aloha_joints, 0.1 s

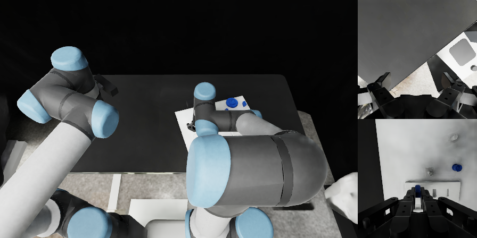R joints -180 -84 129 -136 -90 -16, 422 -117 60, 0 -1 -100, 27 -96 1, 9. L joints -204 -116 117 -89 -90 17, 326 253 288, -4 2 -100, -66 -75 1, 85. Camera -81 -32 942, 54 1 -84, 0 -100 -1
[-3.560, -2.018, 2.043, -1.550, -1.570, 0.304, 1.00, -3.144, -1.461, 2.259, -2.373, -1.575, -0.274, 0.10]

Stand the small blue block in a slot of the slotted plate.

[-3.560, -2.018, 2.043, -1.550, -1.570, 0.304, 1.00, -3.154, -1.488, 2.299, -2.384, -1.575, -0.287, 0.00]
